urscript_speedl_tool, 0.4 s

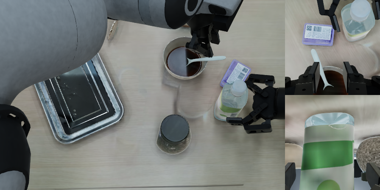R 219 830 281, -89 43 16, -20 -6 -98, 85. L 153 710 380, 33 93 -15, -46 2 -89, 30. Camera 893, 0 94 34, 100 0 0

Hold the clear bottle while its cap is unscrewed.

speedl(in_tool([0.000, 0.000, -0.001, 0.00, 0.00, 0.00]), a=5) # right
rq_move(0) # right
speedl(in_tool([0.117, 0.041, 0.008, -0.09, -0.41, 0.38]), a=5) # left
rq_move(164) # left
